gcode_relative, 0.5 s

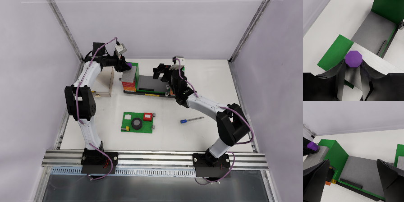R 439 -33 244, 94 32 -9, 27 -89 -37, 89. L 497 166 207, 39 -84 -38, -90 -44 5, 26. Camera -173 12 956, 50 1 -87, 2 -100 -1

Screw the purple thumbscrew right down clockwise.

T1 G91 G1 X0.0 Y0.0 Z0.0 A0.0 B0.0 C0.0 S89.2
T2 G91 G1 X1.1 Y0.5 Z0.0 A-0.2 B-0.4 C0.4 S0.0
